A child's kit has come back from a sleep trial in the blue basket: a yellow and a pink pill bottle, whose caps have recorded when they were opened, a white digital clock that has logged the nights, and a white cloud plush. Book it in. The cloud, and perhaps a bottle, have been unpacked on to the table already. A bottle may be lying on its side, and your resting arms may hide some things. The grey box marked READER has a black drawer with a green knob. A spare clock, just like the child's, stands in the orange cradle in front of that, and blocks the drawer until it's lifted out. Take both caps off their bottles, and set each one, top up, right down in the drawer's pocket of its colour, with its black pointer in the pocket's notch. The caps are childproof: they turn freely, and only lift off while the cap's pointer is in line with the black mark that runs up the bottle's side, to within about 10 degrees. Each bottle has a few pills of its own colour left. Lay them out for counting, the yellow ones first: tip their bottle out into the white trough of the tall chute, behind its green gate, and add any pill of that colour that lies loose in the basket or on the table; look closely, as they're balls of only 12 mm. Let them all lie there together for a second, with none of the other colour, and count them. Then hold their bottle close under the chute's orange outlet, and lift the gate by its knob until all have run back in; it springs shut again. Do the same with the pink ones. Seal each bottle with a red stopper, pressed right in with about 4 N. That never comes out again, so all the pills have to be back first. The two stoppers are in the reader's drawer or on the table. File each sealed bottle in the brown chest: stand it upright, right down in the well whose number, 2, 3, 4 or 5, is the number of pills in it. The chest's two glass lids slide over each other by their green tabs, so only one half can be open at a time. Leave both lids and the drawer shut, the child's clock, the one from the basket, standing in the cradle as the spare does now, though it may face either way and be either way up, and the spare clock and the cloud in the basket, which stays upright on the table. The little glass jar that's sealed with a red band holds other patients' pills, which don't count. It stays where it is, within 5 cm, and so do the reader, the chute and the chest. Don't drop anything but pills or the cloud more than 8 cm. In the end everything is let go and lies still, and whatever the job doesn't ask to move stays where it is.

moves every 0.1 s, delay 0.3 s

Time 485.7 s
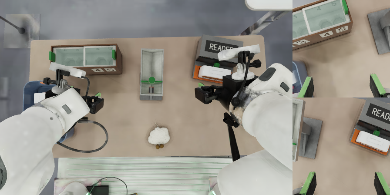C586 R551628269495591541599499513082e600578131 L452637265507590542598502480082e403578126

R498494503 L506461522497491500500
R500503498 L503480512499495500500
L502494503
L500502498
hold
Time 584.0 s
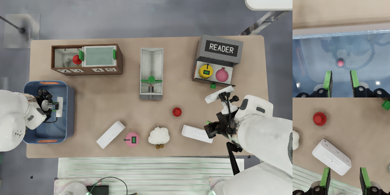C586 R561656237497600508591500541044e607579120 L392697252501600501500501400027e395579144

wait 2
L499509500
L499517501
L499521501
L500517501
L500511501
L500507501
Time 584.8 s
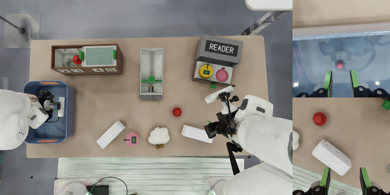C586 R561656237497600508591500541044e607579120 L392702252500600500500500400027e396579146

L500506501
L500506500
L500508500
L501508500
L501508501
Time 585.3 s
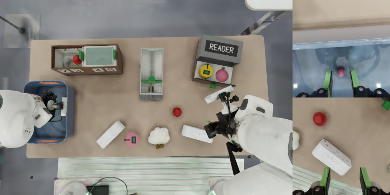C586 R561656237497600508591500541044e607579120 L391707252500600500500500400027e398580149

L501507501
L500506500500501500472
L500506500500501500472
L500507500500500500475
L500504498500500500484
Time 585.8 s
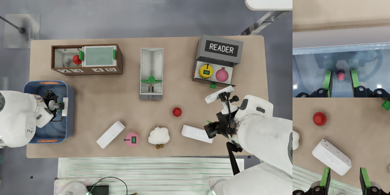C586 R561656237497600508591500541044e607579120 L391709253500600500500500400026e398580151

L500504498500500500489
L500504498500500500489
L500504498500500500489
L500504498
L500504498
L500504498
L500504498
L500504498
L500504498
L500504498
L500504498
L500504498
L500504498
L500504498
L500504498
L500487498
L500470498
L503450499
L504446499500499499490
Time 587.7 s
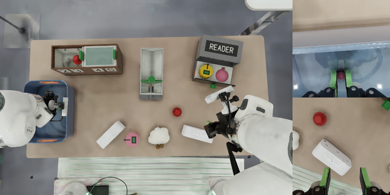C586 R561656237497600508591500541044e607579120 L391708253500600500499500400011e398580149

L523455506501495499490
L538461512501492499490
L552466516501491498490
L551467517501490497490
L549469517501489497490
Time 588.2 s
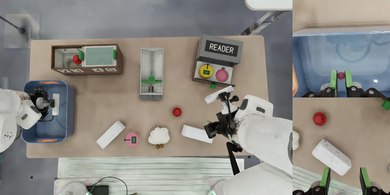C586 R561656237497600508591500541044e607579120 L397685255501600502504502400011e394579140

L551469517501489498490
L553470518501490497490
L553472517501490497490
L553476518500489497490
L555477519500489497490
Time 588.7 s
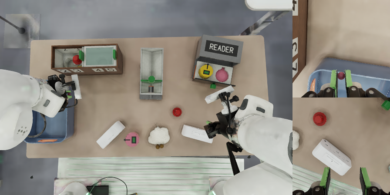C586 R561656237497600508591500541044e607579120 L425667264505600506524504403011e400579144

L557481520501490497490
L556483520501490497490
L558487519501489497490
L558489521500489497490
L559493521500490497490
